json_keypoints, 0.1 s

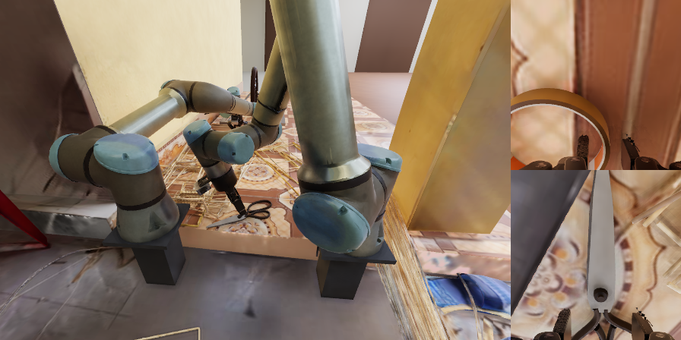R 159 40 54, 15 -31 -94, 88 47 -1, 50. L 984 166 25, 36 0 -93, 0 100 0, 28. Camera -411 -57 531, 87 7 -50, 8 -100 0
{"right": {"points": [141.1, 76.9, 166.3, 128.3, 23.7, 53.9, 190.2, 56.6, 53.2]}, "left": {"points": [940.5, 166.2, 137.1, 984.2, 189.8, 25.2, 984.0, 141.7, 25.3]}}

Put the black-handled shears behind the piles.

{"right": {"points": [142.1, 76.2, 161.4, 128.9, 22.9, 49.0, 191.4, 56.2, 48.2]}, "left": {"points": [940.5, 165.1, 143.8, 984.2, 188.9, 31.9, 984.0, 140.5, 32.0]}}
